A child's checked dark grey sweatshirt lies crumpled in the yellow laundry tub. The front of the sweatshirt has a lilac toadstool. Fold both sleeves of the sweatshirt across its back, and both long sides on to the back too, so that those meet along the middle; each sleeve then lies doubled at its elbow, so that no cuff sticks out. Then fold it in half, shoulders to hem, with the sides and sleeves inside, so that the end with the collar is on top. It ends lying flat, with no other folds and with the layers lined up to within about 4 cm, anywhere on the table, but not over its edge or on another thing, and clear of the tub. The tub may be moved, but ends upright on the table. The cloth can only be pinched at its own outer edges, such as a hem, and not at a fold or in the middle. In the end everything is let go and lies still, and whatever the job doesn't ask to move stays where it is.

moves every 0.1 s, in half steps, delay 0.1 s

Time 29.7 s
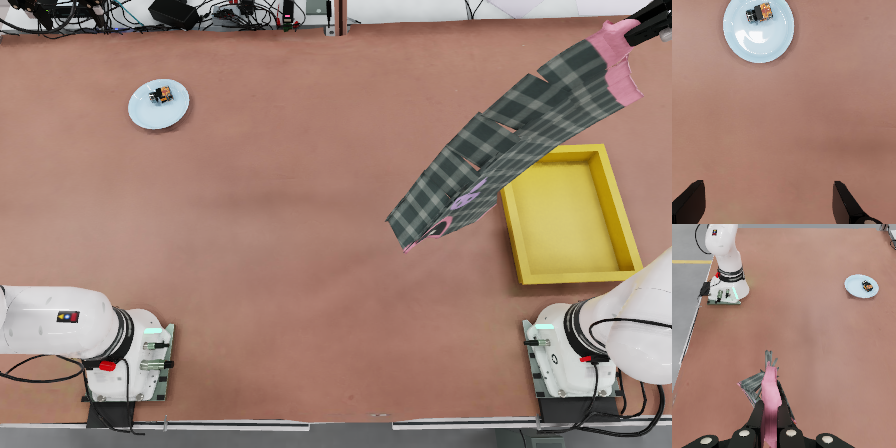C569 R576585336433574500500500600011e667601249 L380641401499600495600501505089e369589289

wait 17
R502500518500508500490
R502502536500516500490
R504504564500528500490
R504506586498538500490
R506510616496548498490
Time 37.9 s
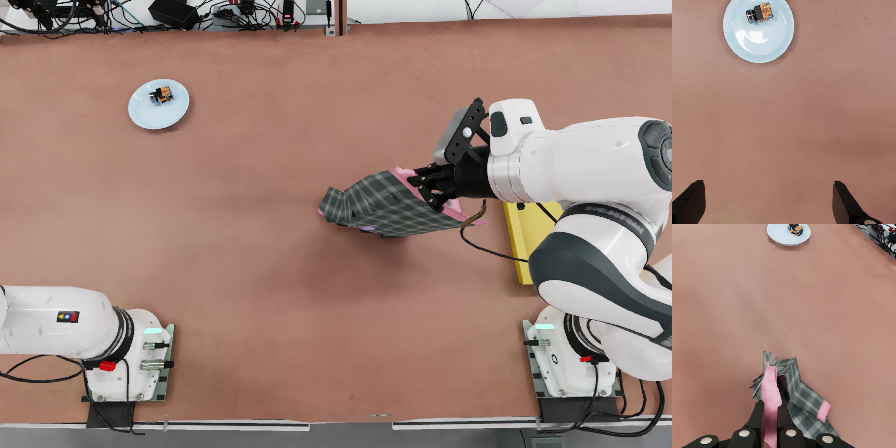C569 R529657331448578535551495586011e657603234 L380641401499600495600501505089e369589289

R398612422492488498490
R396616422492488496490
R396620422490488494490
R396622420490488494490
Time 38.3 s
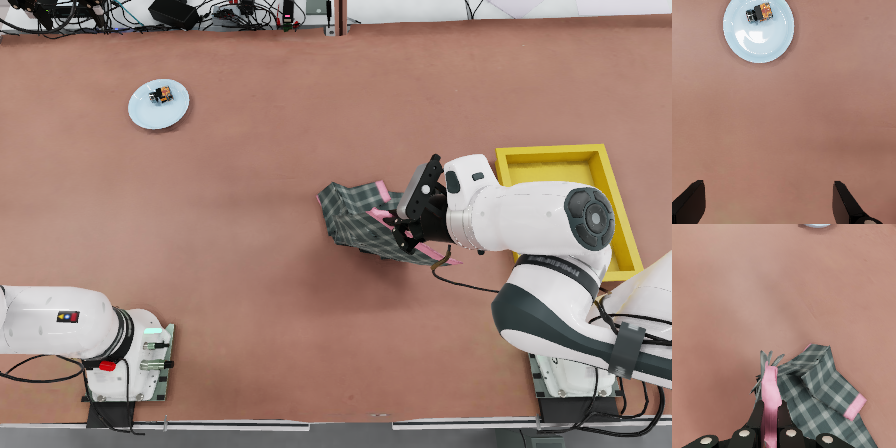C569 R518676318450580533545492589011e650598239 L380641401499600495600501505089e369589289

R396620422490488494490
R398616428494490494490
R396608430494490492490
R396596432496492490490
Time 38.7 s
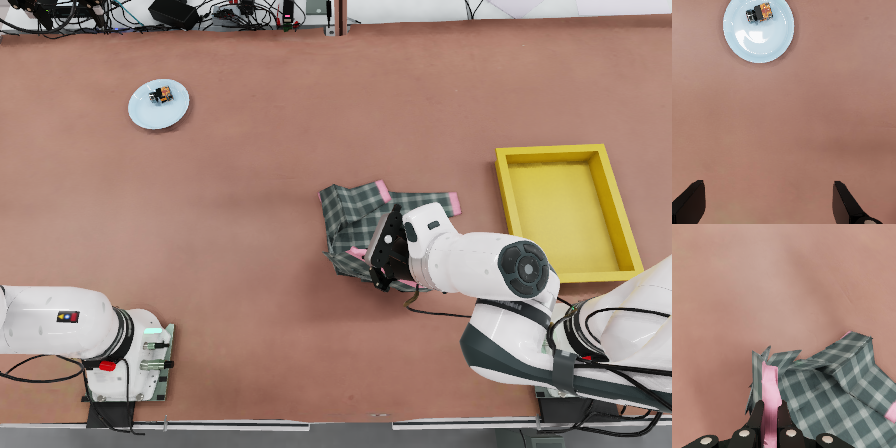C569 R509696306453583530539489591011e635594245 L380641401499600495600501505089e369589289

R396582434498494490490
R396570434500496490490
R398562434500496492490
R400556432502496492490
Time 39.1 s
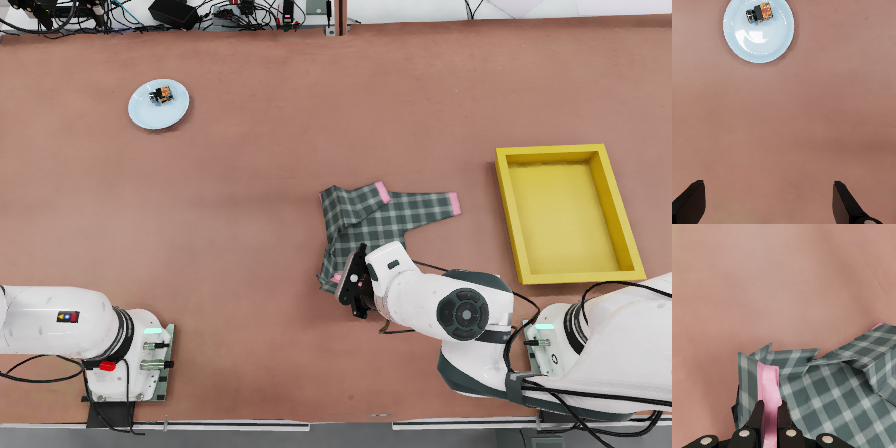C569 R501713297461586533535481592011e617594246 L380641401499600495600501505089e369589289

R402554430502496490490
R402550432506498488490
R402546438512498488490
R400546442520500484490
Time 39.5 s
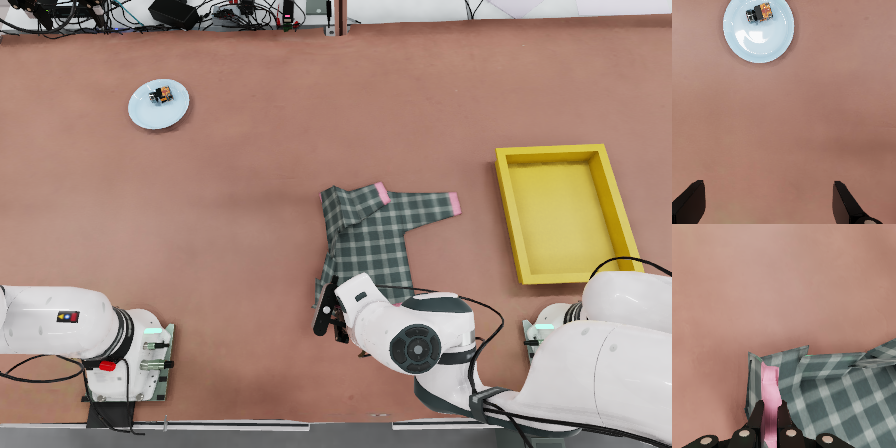C569 R493727287469589532530477593011e603599244 L380641401499600495600501505089e369589289

R398552444528500480490
R398550444530500480490
R396546444528498482490
R400532450522498490490
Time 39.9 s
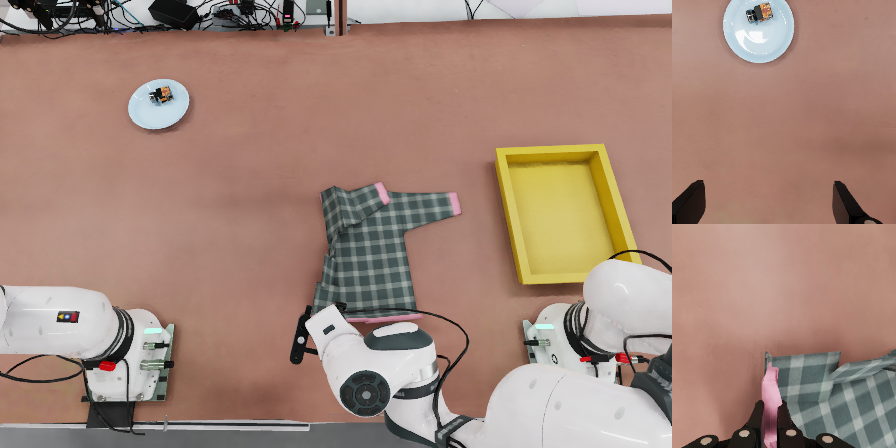C569 R487738281482589542524463590011e592610235 L380641401499600495600501505089e369589289

R408520454516498494490
R420498462508500500529
R430482466500500506529
R438470466496500510529
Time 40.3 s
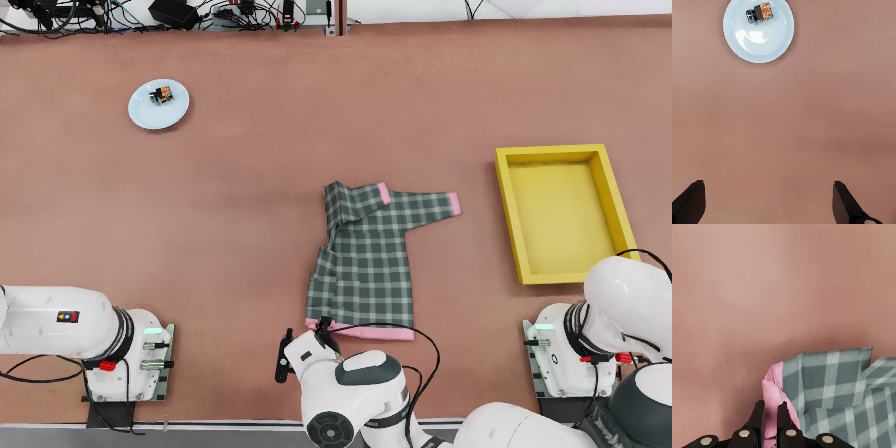C569 R483746279489585552519451585011e585621227 L380641401499600495600501505089e369589289

R444464466492502510516
R448462464492502510500
R448462462490502510500
R452466466492500510500
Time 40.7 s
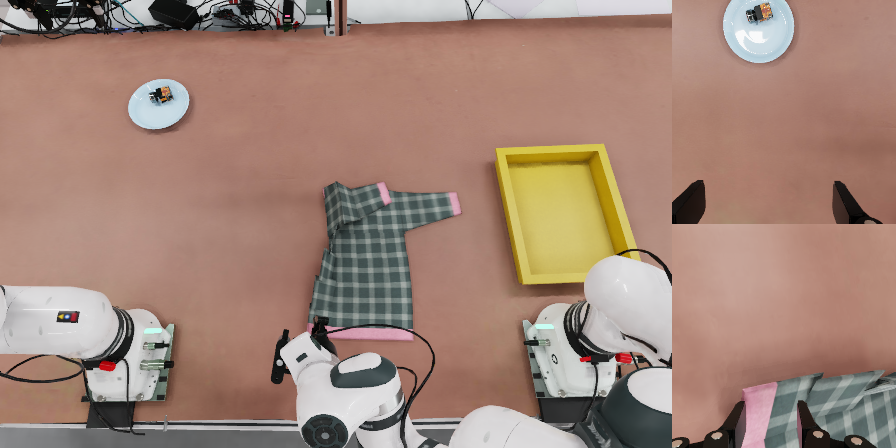C569 R480746278489585552520450585040e584623226 L380641401499600495600501505089e369589289

R466474478496498506500
R484484490
R496492500
R502496504
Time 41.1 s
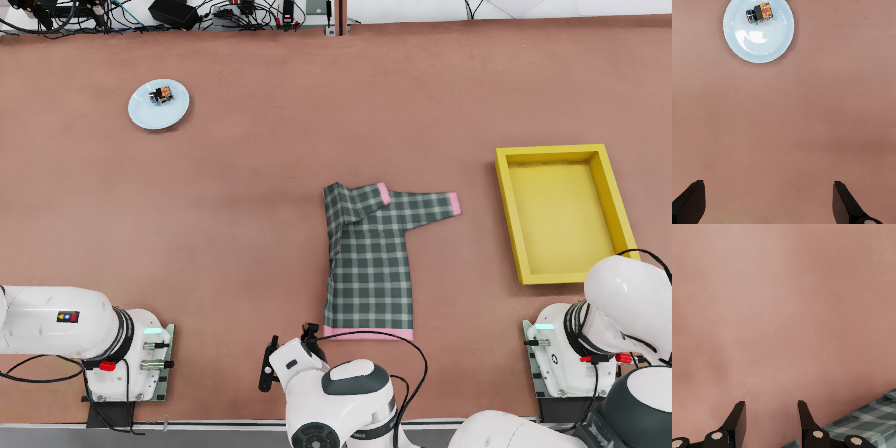C569 R475742274486585550522453586040e584623227 L380641401499600495600501505089e369589289

R504498504
R506478502
R506458500
R506430498
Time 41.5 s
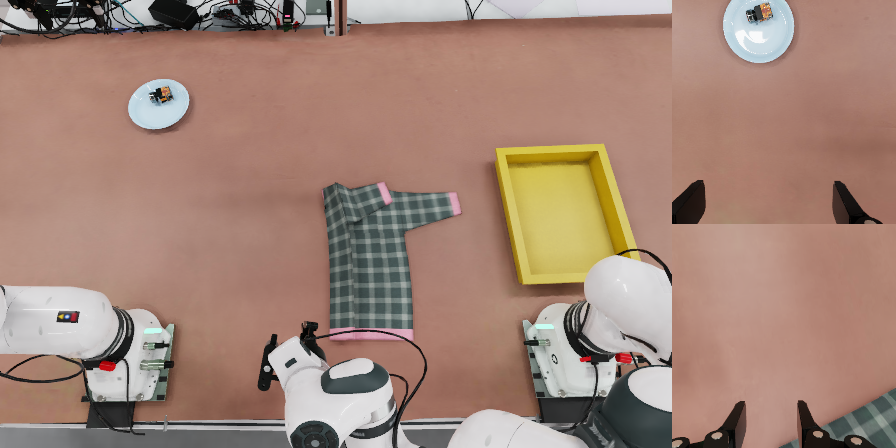C569 R474741275486585550521453586040e584622227 L380641401499600495600501505089e369589289

R506406492
R508406488
R512416488
R512446492
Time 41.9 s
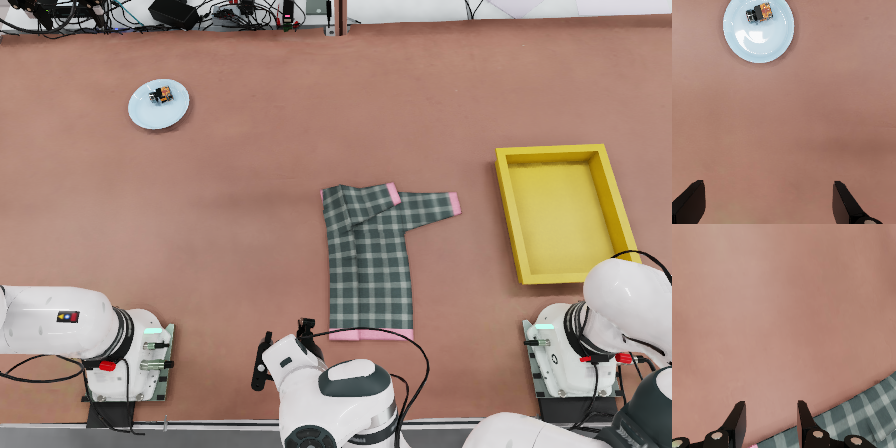C569 R474729275485585551522453585040e588619227 L380641401499600495600501505089e369589289

R512472498
R512488502
R512496504
R512496506
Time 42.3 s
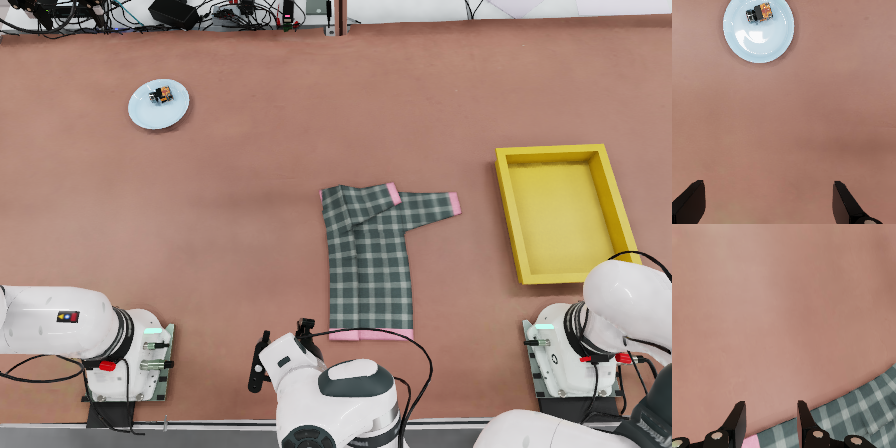C569 R474725274486586549522455586040e590616228 L380641401499600495600501505089e369589289

R510496506
R510496504
R510498500
R510498498
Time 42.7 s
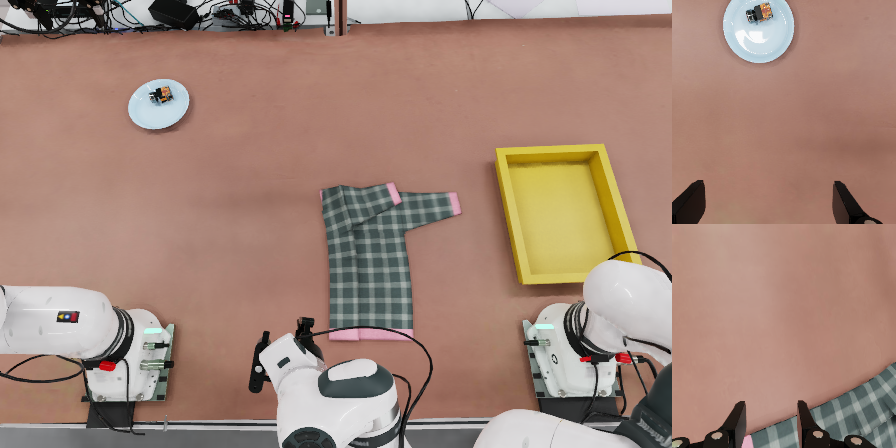C569 R474724275486585551520453586040e590616228 L380641401499600495600501505089e369589289

R508500496
R504500496
hold
hold
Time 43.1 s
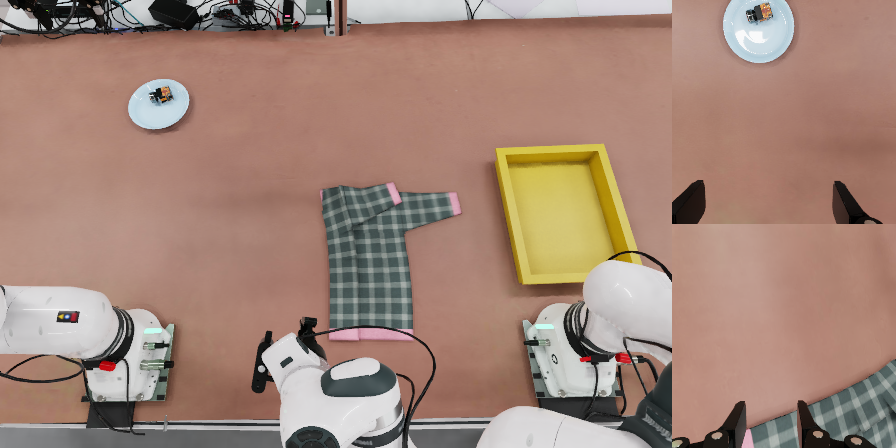C569 R475724275486585550520453586040e591614229 L380641401499600495600501505089e369589289

R496502500
R496502500
R496502500
R496502500
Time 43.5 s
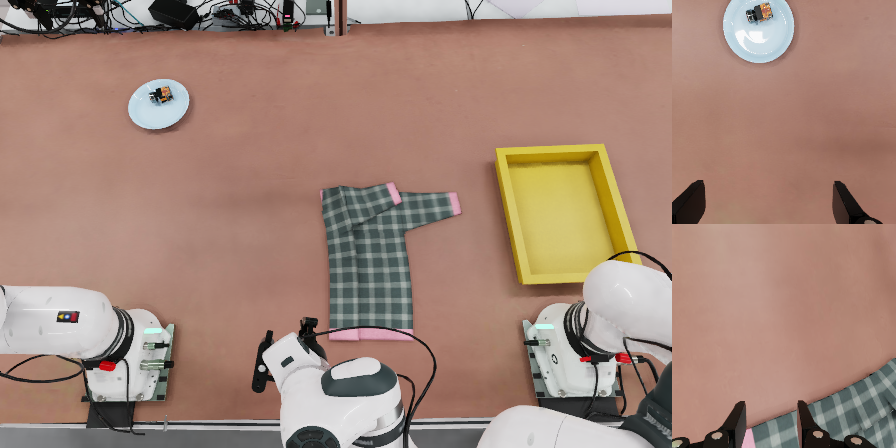C569 R476724274486586550521453586040e591614230 L380641401499600495600501505089e369589289

R496502500
R496502500
R496502500
R496502500
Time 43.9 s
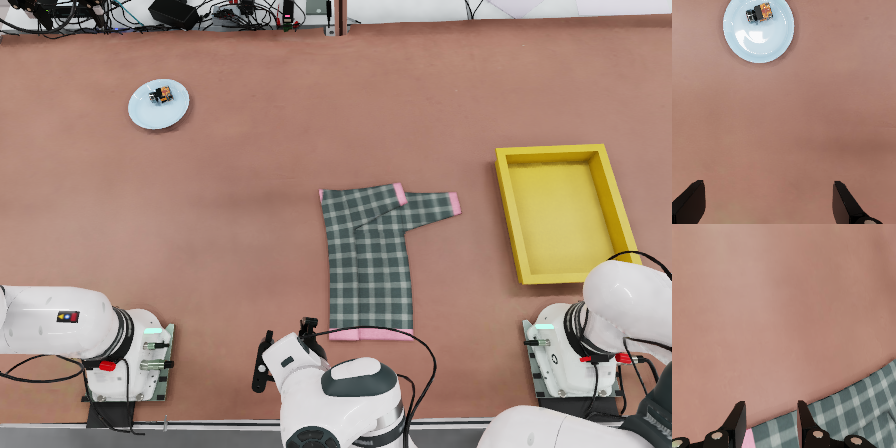C569 R476724274486586550521453586040e591614230 L380641401499600495600501505089e369589289

R496502500
R496502502
R496502502
R496502502
R496502502
R498502502
R498502504
R498502504
R518504520496508502500 L522510488500500500460
R538506538492514506500 L544518474500500500460
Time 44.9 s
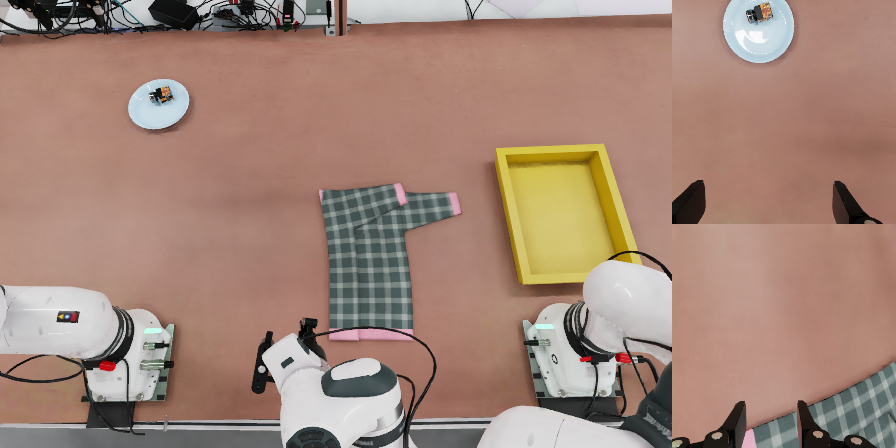C569 R475724274486586550521454586040e591614230 L380641401499600495600501505088e369589289

R574508568486526508500 L584536452500500500460
R606508586480536510500 L616552432502500500465
R634508592472542512500 L636564416504498498480
R650512586464546514500 L642570404506498498490
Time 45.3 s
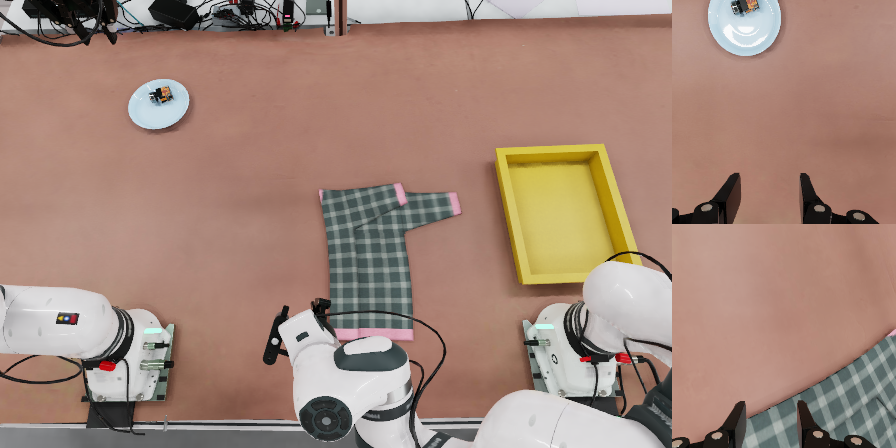C569 R483725287488585551534455583040e593612231 L391645397498600493600502503040e370589286

R658518578458546516500 L636574400506496496500
R660522574456546516500 L632576400506496496500
R660528570456546516500 L628580404504496496500
R658532566454548514500 L626582406504496496500
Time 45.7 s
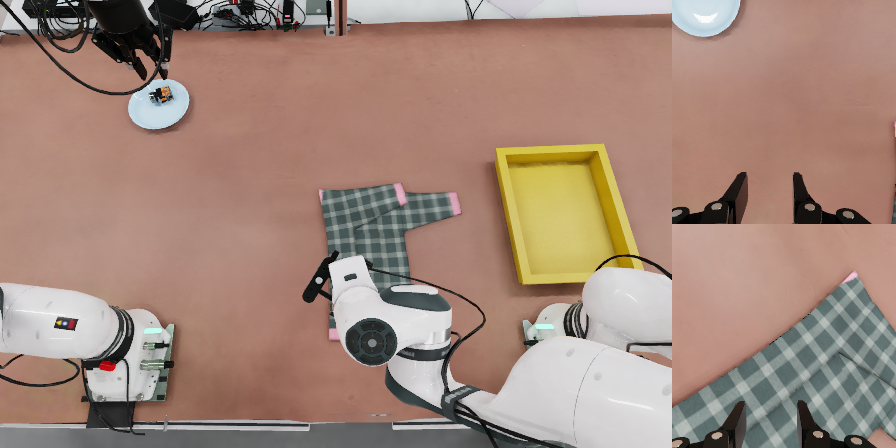C569 R499725303490588546553466577040e599604237 L411654386498600495600502501035e372588278

R654536564456548512500 L626584410504496496500
R648536564458550510500 L626584412504496496500
R644536566460550508500 L624584414504496496500
R640536568462550508500 L624584416504494496500
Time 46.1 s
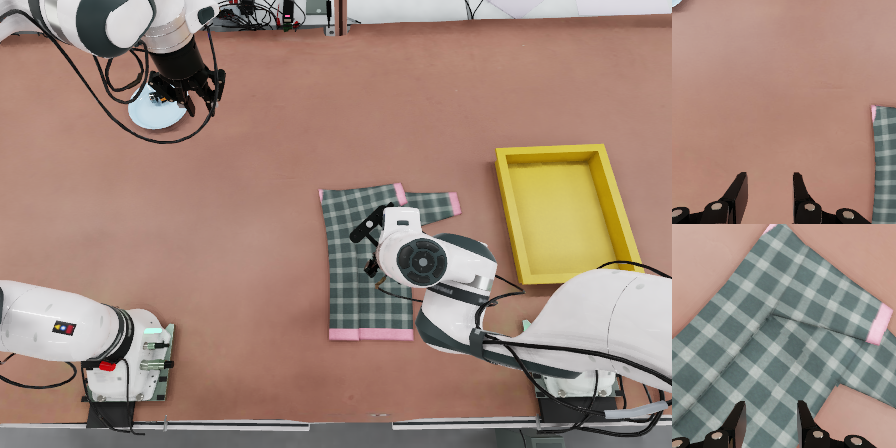C569 R524726322494594533577483562040e608595250 L434668372498600496600502500035e373588273

R636534572464548506500 L624586418504494496500
R636534572464546506500 L626588420502496496500
R634536572464546506500 L628594424
R634538570462546504500 L630600426
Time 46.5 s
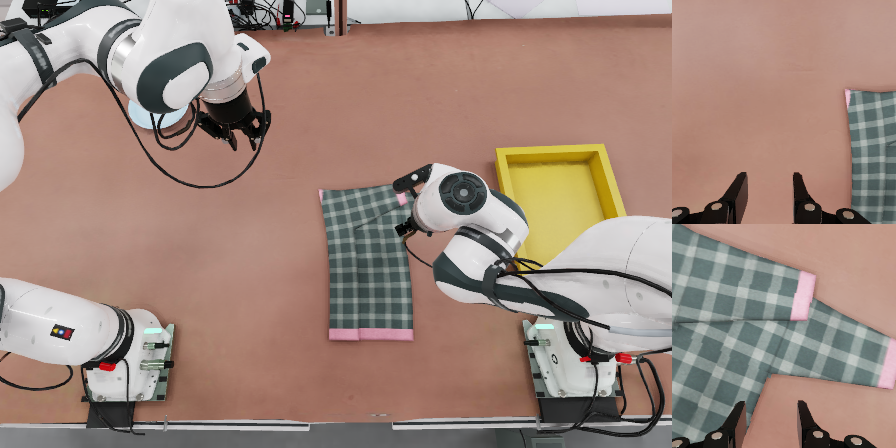C569 R545727339497597523591493540040e612592258 L452680359498600499600502500035e376589272

R632546568464546504500 L630606430498496496500
R628552570464544504500 L628610432
R612562560466538502500 L622614438
R598570552468532502500 L618618442502498500500
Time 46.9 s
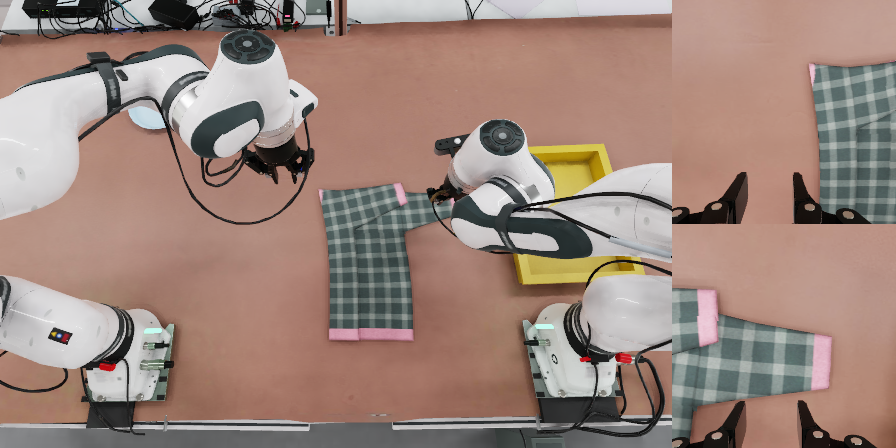C569 R566730354500599514599498515040e613590268 L472694347500600498600500500035e381589279

R568566536472524502500 L616624444
R542560526474520504500 L616628446
R514546508480512506500 L614634450
R498532494484506506500 L612638454
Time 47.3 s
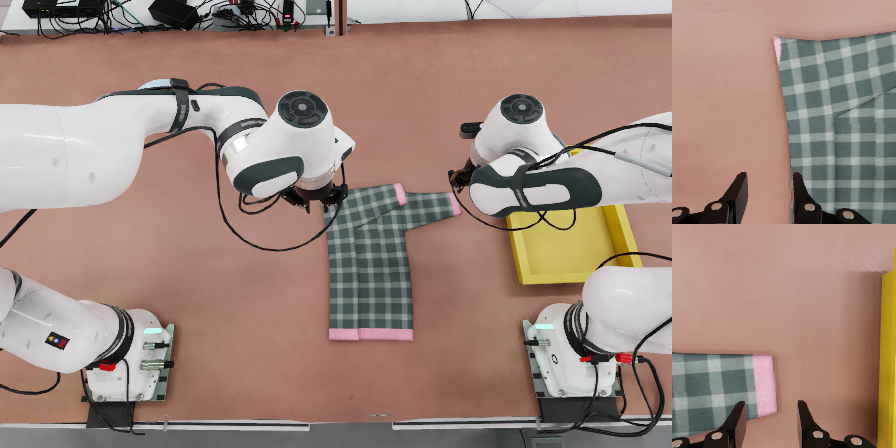C569 R579736363503600507600497503040e616590282 L485709339500600500600500500035e388592290

R490522486488500504500 L602634460
R490516482490498500500 L592628468
R494514482492498500500 L572606478
R494516480492498500500 L558584486
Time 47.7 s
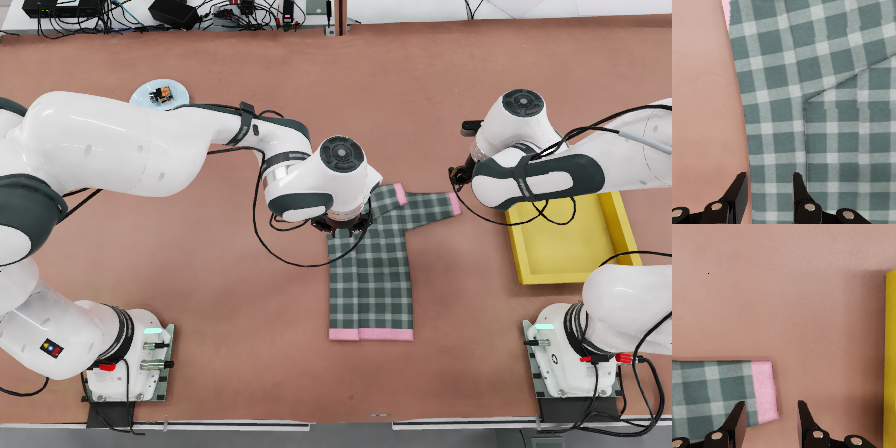C569 R579738364501600504600499500040e619590288 L499729331500600499600500499035e400601305

R494516480490500500500 L540550498
R494514482492500500500 L526522504
R496508488494500500500 L516504510506498498500
R496502496 L510496510506498498500
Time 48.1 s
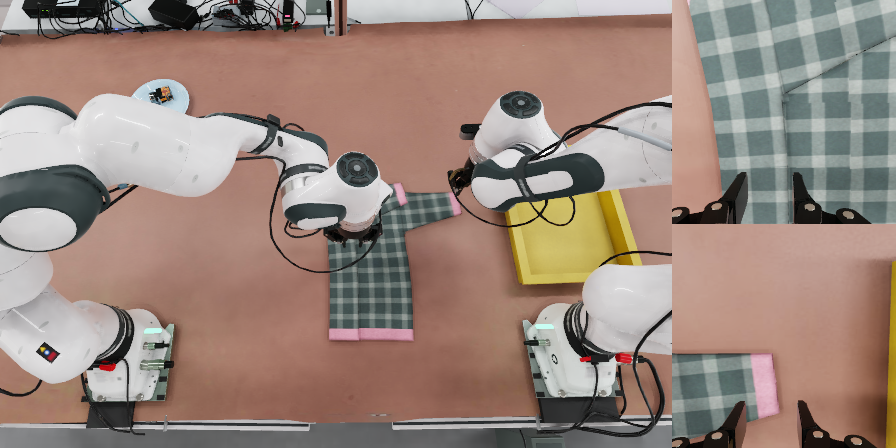C569 R579740362501600501600499500040e619590290 L505740328499600497600501500035e407608311

L506498508506496498500
R500496502 L504498506506496500500
R502496502 L504500504
hold
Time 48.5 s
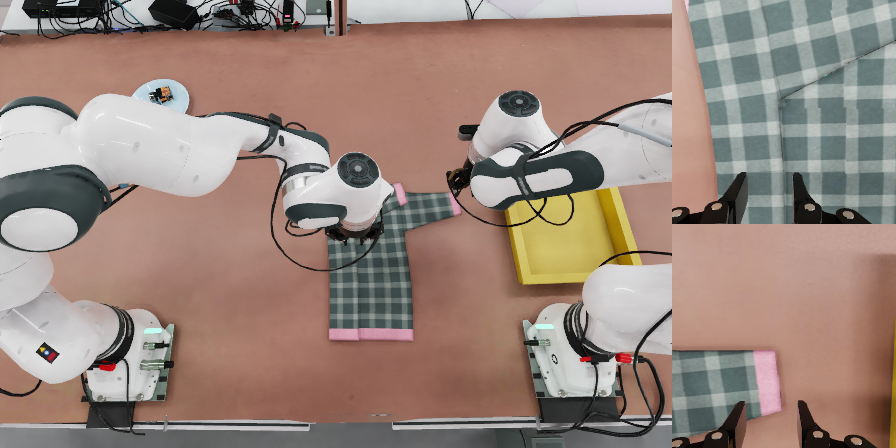C569 R578741362500600499600500500040e620591291 L506740329500600499600500501035e407608311

hold
hold
hold
hold
